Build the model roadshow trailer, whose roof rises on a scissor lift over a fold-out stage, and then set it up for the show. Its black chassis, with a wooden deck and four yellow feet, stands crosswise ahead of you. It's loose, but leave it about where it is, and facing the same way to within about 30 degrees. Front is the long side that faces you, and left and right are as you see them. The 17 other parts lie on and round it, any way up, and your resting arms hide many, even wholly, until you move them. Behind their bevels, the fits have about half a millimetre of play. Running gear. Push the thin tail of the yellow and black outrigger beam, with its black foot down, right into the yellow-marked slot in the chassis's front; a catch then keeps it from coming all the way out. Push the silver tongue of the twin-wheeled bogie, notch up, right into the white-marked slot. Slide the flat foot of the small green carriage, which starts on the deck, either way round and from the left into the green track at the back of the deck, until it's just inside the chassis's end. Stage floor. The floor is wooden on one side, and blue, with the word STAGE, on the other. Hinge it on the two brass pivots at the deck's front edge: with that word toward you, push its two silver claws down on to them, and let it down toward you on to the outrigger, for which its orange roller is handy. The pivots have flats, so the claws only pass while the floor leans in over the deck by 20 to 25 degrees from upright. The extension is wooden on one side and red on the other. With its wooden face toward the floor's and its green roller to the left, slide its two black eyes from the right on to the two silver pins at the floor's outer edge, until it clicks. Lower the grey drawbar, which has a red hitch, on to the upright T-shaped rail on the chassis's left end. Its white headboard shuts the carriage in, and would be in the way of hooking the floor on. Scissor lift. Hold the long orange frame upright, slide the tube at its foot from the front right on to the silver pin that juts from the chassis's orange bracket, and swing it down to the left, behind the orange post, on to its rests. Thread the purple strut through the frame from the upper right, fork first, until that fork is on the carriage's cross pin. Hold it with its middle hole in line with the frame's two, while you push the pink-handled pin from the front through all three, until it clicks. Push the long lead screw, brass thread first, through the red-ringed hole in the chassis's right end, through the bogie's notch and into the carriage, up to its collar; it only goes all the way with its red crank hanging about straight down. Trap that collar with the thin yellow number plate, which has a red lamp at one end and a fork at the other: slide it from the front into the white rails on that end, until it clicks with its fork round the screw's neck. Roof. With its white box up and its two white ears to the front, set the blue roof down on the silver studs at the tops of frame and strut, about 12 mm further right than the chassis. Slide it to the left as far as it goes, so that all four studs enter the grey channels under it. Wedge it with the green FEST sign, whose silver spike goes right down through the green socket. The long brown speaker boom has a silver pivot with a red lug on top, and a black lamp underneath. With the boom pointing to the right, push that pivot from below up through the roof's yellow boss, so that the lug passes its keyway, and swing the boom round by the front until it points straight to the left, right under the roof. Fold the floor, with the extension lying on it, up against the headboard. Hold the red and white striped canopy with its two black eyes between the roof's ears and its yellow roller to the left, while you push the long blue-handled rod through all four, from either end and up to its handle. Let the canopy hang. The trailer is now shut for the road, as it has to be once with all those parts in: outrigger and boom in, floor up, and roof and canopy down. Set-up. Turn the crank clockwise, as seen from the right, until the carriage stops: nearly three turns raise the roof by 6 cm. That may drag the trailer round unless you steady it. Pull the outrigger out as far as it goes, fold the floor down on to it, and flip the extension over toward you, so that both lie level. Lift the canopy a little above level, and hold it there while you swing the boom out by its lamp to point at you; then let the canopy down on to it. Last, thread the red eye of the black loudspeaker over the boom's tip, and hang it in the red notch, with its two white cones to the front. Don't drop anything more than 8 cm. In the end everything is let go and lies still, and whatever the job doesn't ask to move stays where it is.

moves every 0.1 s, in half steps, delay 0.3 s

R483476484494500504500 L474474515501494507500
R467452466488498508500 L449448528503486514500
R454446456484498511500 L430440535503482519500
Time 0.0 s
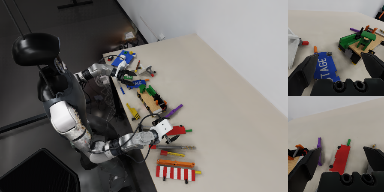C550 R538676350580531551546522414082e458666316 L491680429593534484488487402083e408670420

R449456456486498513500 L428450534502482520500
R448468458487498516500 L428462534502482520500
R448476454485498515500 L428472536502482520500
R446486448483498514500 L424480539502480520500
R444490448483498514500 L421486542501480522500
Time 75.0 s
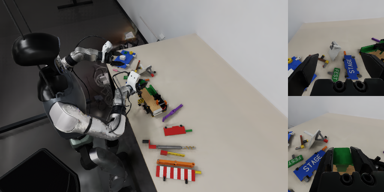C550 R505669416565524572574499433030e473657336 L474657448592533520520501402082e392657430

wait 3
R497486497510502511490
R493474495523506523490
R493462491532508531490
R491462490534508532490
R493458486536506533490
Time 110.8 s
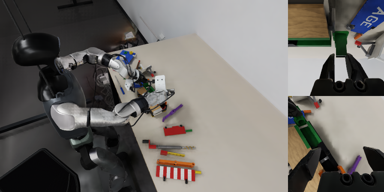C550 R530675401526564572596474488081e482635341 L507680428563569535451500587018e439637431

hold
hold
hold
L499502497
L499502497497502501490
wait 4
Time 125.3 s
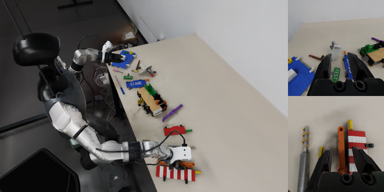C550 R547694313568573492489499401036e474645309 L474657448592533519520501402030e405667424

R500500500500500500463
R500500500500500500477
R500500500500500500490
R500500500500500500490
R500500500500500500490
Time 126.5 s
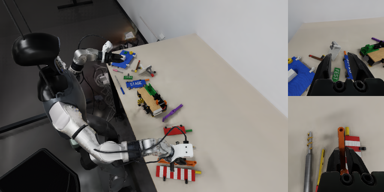C550 R547687313568573492490498401010e474642307 L474657448592533519520501402030e405667424

hold
hold
hold
hold
hold
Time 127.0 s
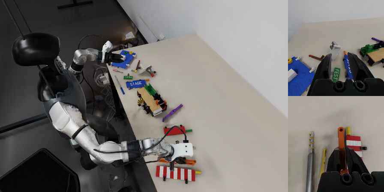C550 R547686313568573492490499401010e474642307 L474657448592533519520501402030e405667424

R501492529510492498490
R501480557519484497490
R501476568521482496490
R499474574524480495490
R499468582527478492490
R497472577525480493490
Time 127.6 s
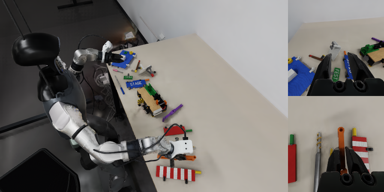C550 R547684320569573502496506400010e474642307 L474657448592533519520501402030e405667424

R493474577526480496490
R491474581528478497490
R491478572526480496490
R489474576527478494490
R487468581529478493490
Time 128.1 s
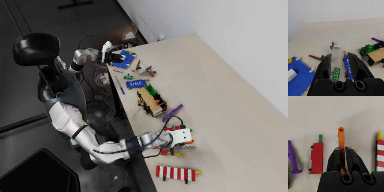C550 R546678335570567524511524403010e474642308 L474657448592533519520501402030e405667424

R488474569527482494490
R485474570528480495490
R483470573532478492490
R486474562527482494490
R483470565529482493490
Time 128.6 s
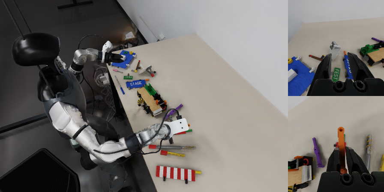C550 R543673351567557548527541413010e474644309 L474657448592533519520501402030e405667424

R481466570534482493490
R483470558528484495490
R483466554529484493490
R476462560534482493490
R471452572543480490490
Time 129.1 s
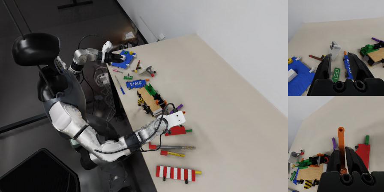C550 R540668364561544566539556427010e473647311 L474657448592533519520501402030e405667424

R467450571545478491490
R469446563545480491490
R467444556544480489490
R466442548546482489490
R465442546546482489490e490532524
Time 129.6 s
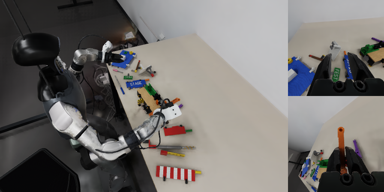C550 R534661376554522581550569448010e473651313 L474657448592533519520501402030e405667424

R464438537547484488490
R466434529543486486490
R463434519544488484490
R462432518544486484490
R460430511546486485490
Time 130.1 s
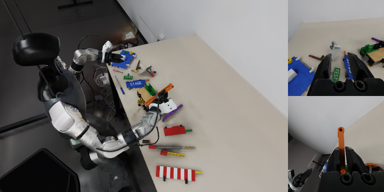C550 R527650385544491589559578479010e471656318 L474657448592533519520501402030e405667424

R459426504544486484490
R469450502531490489490
R482472501518494495490
R492490503507498499490
R494494504
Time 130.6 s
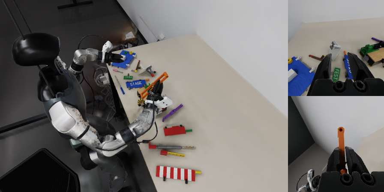C550 R520637387534461586568573506010e469660320 L474657448592533519520501402030e405667424

R494494504
R494496504
R495496502
R497498503
hold
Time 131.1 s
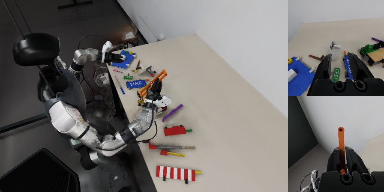C550 R520635387533459585568572509010e469660321 L474657448592533519520501402030e405667424

hold
hold
Le477488512
Le453472523
L502498494e441458531
L505496493495500496500e444452528
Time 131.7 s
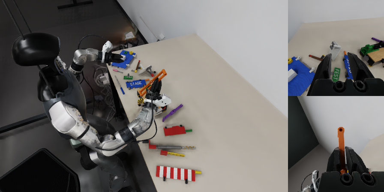C550 R520635387533458585568572509010e468660321 L474657449592533521521502402030e403666425

L503496499e446442529
L500498504
L496502509496496500500
L496502509496494500500
L493502510
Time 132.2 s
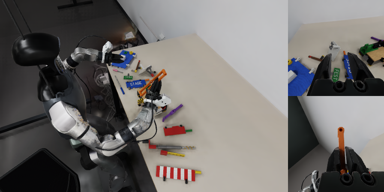C550 R519635387533458585568572509010e468660321 L474657447593533518518503402030e394659429

L495502507
L497504503
L499502502
hold
hold
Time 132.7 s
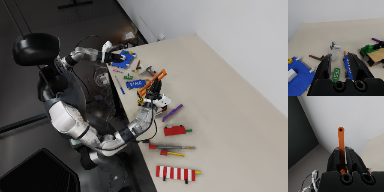C550 R519635387533458585568572509010e468660321 L474657448592533519520501402030e392657430

hold
hold
L511510485486508496500
L523518473473516493500
L530524461462520488500
L532524457460522487500
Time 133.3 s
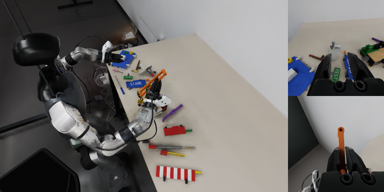C550 R519635387533458585568572509010e468660321 L474658448593533519520499402030e392657430

L533522453460524487500
L534518452460524487500
L532514446461524485500
L531510444461526485500
L531504444461526483500
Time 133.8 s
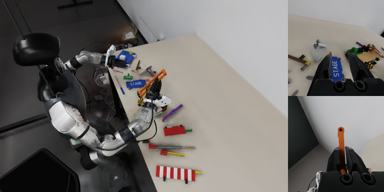C550 R519635387533458585568572509010e468660321 L481663440596526495503470405030e397662428

L530502441461526483500
L529500438460526483500
L528494436462528481500
L526492435463528480500
L524488434463528480500
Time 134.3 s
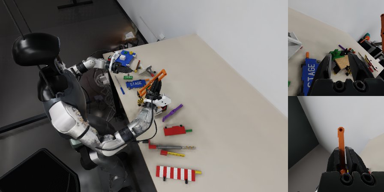C550 R519635387533458585568572509010e468660321 L487664429596510473483444419030e403666425

L522486433463528480500
L521482431464530478500
L520480428464530478500
L518480427466530479500
L513478425466530479500
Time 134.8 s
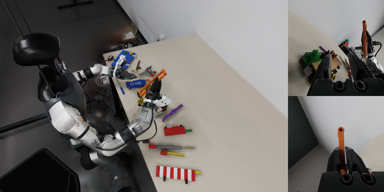C550 R519635387533458585568572509010e468660321 L493663416589487456461429442030e411670420

L511476424466532477500
L507474424468530478500
L506476431472528479500
L501478442479524484500
L505478452486518487500
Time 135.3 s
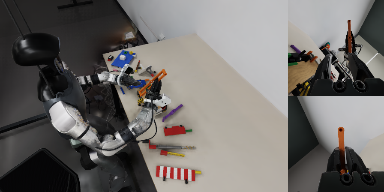C550 R519635387533458585568572509010e468660321 L496659402574459447439425473030e419671414

L507478459491514490500
L510478463492510492500
L508480466496510494500
L507480468496510494500
L506480470496508494500
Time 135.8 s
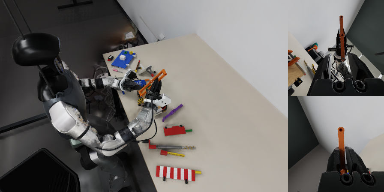C550 R519635387533458585568572509010e468660321 L498656395567449446433427485030e424671411

L505482469496508494500
L505482469496508494500
L505484474498508495500
L503486477500508496500
L500488480500508496500
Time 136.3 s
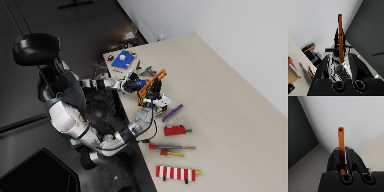C550 R519635387533458585568572509010e468660321 L499655393566447446432428488030e426671409

L497488481500508496500
L497488481502506496500
L497488481502506496500
L498488484502506496500
L500494491
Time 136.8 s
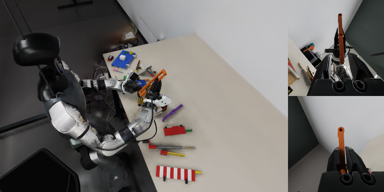C550 R519635387533458585568572509010e468660321 L499654392565447445431428489030e427671409

L500496496
hold
hold
hold
L512490492498498499500
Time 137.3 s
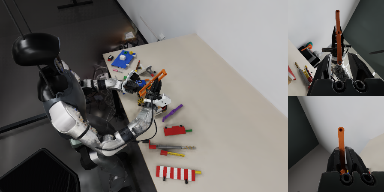C550 R519635387533458585568572509010e468660321 L499653390563446444430429491030e428670408

L525478483
L529478482
L526482485
L516492494
L508498497
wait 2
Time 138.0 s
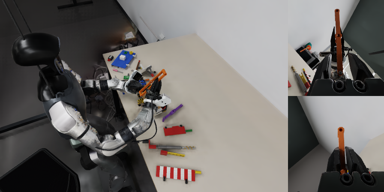C550 R519635387533458585568572509010e468660321 L504649387562445444430429491030e431669407

hold
L502500501500498500470
L502500501500498500470
L500500500500498500484
L500500500500498500491
L500500500500500500491
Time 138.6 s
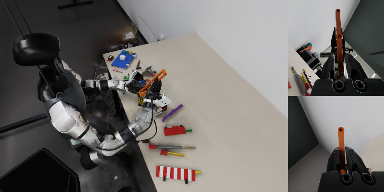C550 R519635387533458585568572509010e468660321 L504649387563446445430429490010e431669407

L500500500500500500491
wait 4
R500502500500500500518
R500502500500500500518
R500500500500500500514
hold
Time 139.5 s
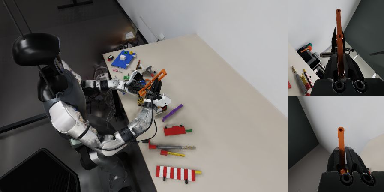C550 R519635387533458585568572509012e468660321 L504649387563446445430429490010e431669407

hold
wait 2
R495508487
R492512477
R490514472
R494506480
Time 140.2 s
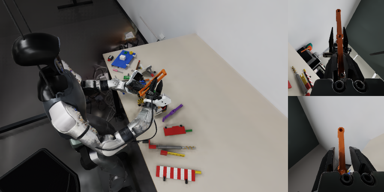C550 R519636386533458585568573509026e468661320 L504649387563446445430429490010e431669407

R495504482
R495504481
R496506479
R495506481
R495506481
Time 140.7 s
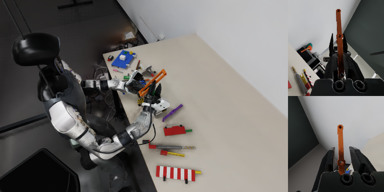C550 R518638383533458585569572509026e466661317 L504649387563446445430429490010e431669407

R495508481
R497504486
R498502490
R499500493e494506504
R501502494e494506504
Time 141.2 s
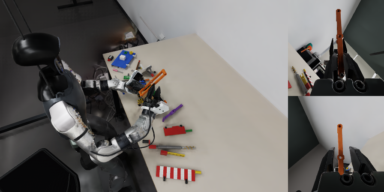C550 R517639380533458585569572509026e465662316 L504649387563446445430429490010e431669407

R502504494
R502506494
R502504496
R501504498
hold
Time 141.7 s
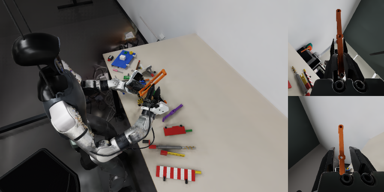C550 R517638380533458585568572510026e464662316 L504649387563446445430429490010e431669407

hold
hold
hold
R508528491500506515540 L494488480511504490491
R518554479499512528540 L489476460521510481491
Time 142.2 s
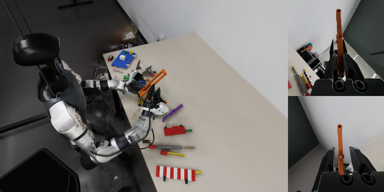C550 R517639379533458585568572509026e463663316 L504649387563446445430429490010e431669407

R517546481500512526540 L488478462523510482491
R515546480500512526523 L487480460524510480491
R515558476498514530510 L485476454527512477491
R511552479500512526500 L486476457524510480491
R510552478500514526500e472518505 L487480460524510480491
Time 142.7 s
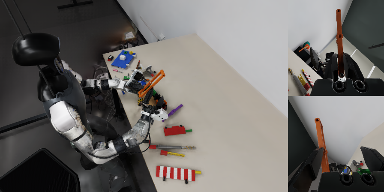C550 R519647376544464583558581504079e459665315 L503646382556446437424436486010e433668407

R509562474498516530500e466520507 L486478457526510476491
R504556476498512525500 L486482461524510480491
R500556476496510524500 L485484465524508480491
R498566475496512529500 L481482463526510476491
R497562477499512528500 L481482468523510477491
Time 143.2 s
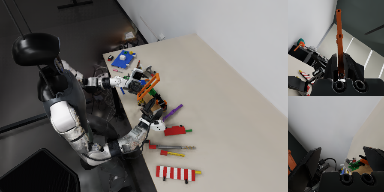C550 R521661370559477577539592498080e453669315 L500641372541451423413453484010e436665408

R498532488500506515500 L478484464524510475491
R500510496502502505500 L475482463527512473491
Re494506513 L470480459532514466491
Re494508513 L468482458532516466491
L467488462532516466491
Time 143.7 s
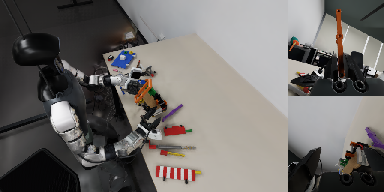C550 R520671367567487574525597494080e449670315 L496637365526459413406470486010e440662409

L468490464532516466491
R498500506 L467492466532516466491
R498500506 L468494469530516467491
L468498473531514468491
L469500476531514468491
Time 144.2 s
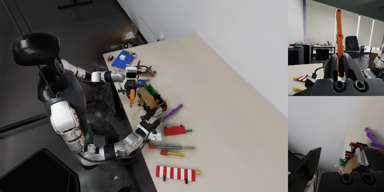C550 R520671366567487573525597495080e448671316 L488633356503479402400500497010e444656411

L472504479532514466491
L473504482532514466491
L476508485531514468491
L477510488533514469491
L481512489533512469491
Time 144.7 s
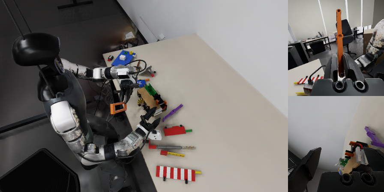C550 R520671367567487573525597495080e448671316 L480633350487504401403522514010e448649412

Re496504509 L483514493533512469491
Re497504512 L486516496533512469491
L489518500533510469491e510454511
L493518501533508469491e507452514
L494518504534508471491
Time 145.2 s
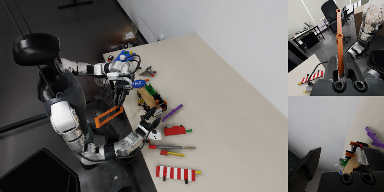C550 R520671367567487573525597495080e448671317 L475636347479533408413537534010e451642412

L497518503532510472491
L504520511534506471491
L510520513535504469492
L513518514535504469491
L519518517535502469491e499446502
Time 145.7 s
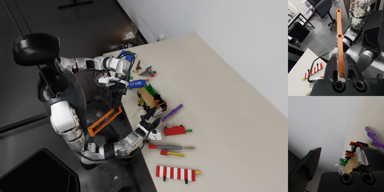C550 R520671367567487573525597495080e448672317 L472641348480561423426542553010e453632413

L524518521534502471491e497444501
L526518525534500471491
L526518520533500475491
L536514527535496469492
L540512528535496469492
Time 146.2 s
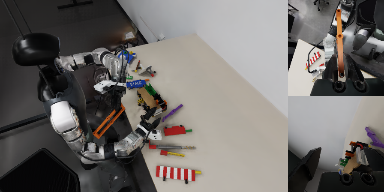C550 R520671367567487573525597495080e448672318 L473645351490582443438539568010e453623412

L546510531534494467491e492454488
L549508532533494469492e493452486
L552506536533492469491
L555506535532492470491
L560502537532492466491
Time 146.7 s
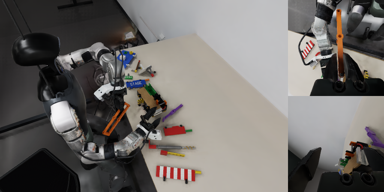C550 R520671367567487573525597495080e448672318 L479649357510595470447530579010e453615409

L564498539532492466492
L567496542533492464492e494472478
L569492543533490464491e493472475
L572488546531492463491
L572488546531492463492
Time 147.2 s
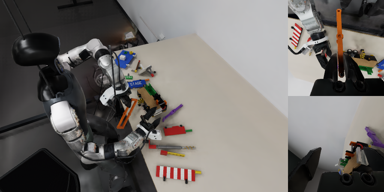C550 R520671367567487573525597495080e448672318 L489652364532595500452517586010e452609404

L574482545532494462492
L574478545534494462491
L570476544531496463491
L563474540527496468492
L556476537522496470492
